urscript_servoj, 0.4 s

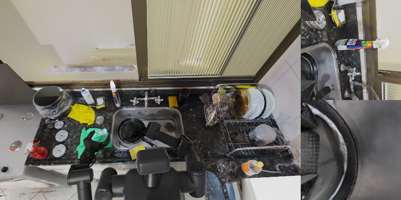R joints -47 -9 68 -77 -32 42 15, 470 191 31, 22 67 -71, 95 -32 0, 91. L joints 33 18 52 -157 44 55 -24, 370 331 316, 91 -27 -30, -28 -96 1, 108. Camera -93 9 1408, 55 -2 -84, -4 -100 0
servoj([-0.8247, -0.1635, 1.1930, -1.3525, -0.5625, 0.7381, 0.2669]) # right
rq_move(40) # right
servoj([0.5782, 0.3218, 0.9004, -2.7392, 0.7717, 0.9666, -0.4249]) # left
rq_move(0) # left

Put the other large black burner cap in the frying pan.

servoj([-0.8257, -0.1621, 1.1927, -1.3529, -0.5638, 0.7346, 0.2670]) # right
rq_move(85) # right
